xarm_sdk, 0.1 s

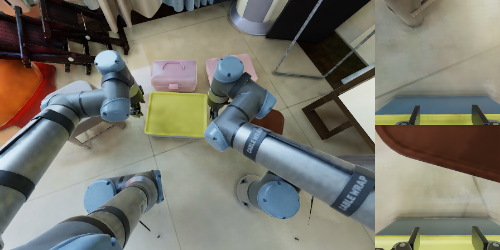R 359 -104 123, 1 0 -100, -100 5 -1, 63. L 374 233 121, 0 0 -100, 100 -4 0, 63. Camera 79 7 766, 31 1 -95, 1 -100 0
right.set_servo_cartesian([358.6, -103.7, 123.2, -179.5, 0.2, -92.7])
right.set_gripper_position(613)
left.set_servo_cartesian([374.3, 233.2, 121.5, 180.0, 0.1, 87.6])
left.set_gripper_position(616)

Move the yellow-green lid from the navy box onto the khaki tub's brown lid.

right.set_servo_cartesian([358.6, -103.7, 118.2, -179.6, 0.1, -92.7])
right.set_gripper_position(615)
left.set_servo_cartesian([374.3, 233.2, 116.5, 180.1, 0.1, 87.6])
left.set_gripper_position(608)
